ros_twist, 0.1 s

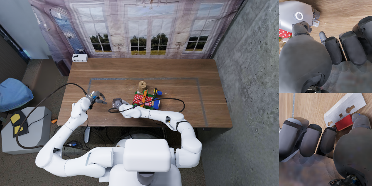R 501 184 17, 61 -36 -71, -51 -86 0, 44, tips -70 -134 235, -67 -188 235, -26 -135 139, -12 -143 129, 5 -151 122. L 448 291 181, -18 -41 -89, 82 44 -37, 31, tips -69 148 218, -69 189 219, -32 147 125, -13 153 117, 9 153 118. Camera -107 31 1335, 48 0 -88, 1 -100 1

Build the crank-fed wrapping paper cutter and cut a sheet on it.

right_twist: {linear: {x: 0.003, y: 0.002, z: -0.001}, angular: {x: 0.00, y: 0.00, z: 0.00}}
right_gripper: {position: 0.000}
right_thumb: {thumb_x: 0.008, thumb_y: -0.014, thumb_z: -0.002}
right_index: {index_x: 0.006, index_y: 0.013, index_z: -0.002}
right_middle: {middle_x: 0.000, middle_y: 0.000, middle_z: 0.000}
right_ring: {ring_x: 0.000, ring_y: 0.000, ring_z: 0.000}
right_little: {little_x: 0.000, little_y: 0.000, little_z: 0.000}
left_twist: {linear: {x: 0.000, y: 0.000, z: 0.000}, angular: {x: 0.00, y: 0.00, z: 0.00}}
left_gripper: {position: 0.030}
left_thumb: {thumb_x: 0.000, thumb_y: 0.000, thumb_z: 0.000}
left_index: {index_x: 0.000, index_y: 0.000, index_z: 0.000}
left_middle: {middle_x: 0.000, middle_y: 0.000, middle_z: 0.000}
left_ring: {ring_x: 0.000, ring_y: 0.000, ring_z: 0.000}
left_little: {little_x: 0.000, little_y: 0.000, little_z: 0.000}
